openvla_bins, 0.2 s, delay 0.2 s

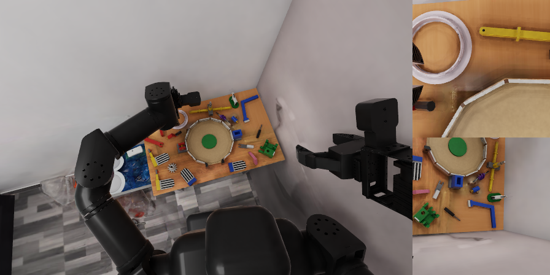R 275 13 501, -16 -25 96, 96 -27 9, 94. L -141 -78 904, 2 29 96, 21 93 -29, 23. Camera 908, -1 -31 -95

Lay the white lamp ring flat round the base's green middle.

128 128 128 128 128 128 255 129 134 142 127 127 128 60
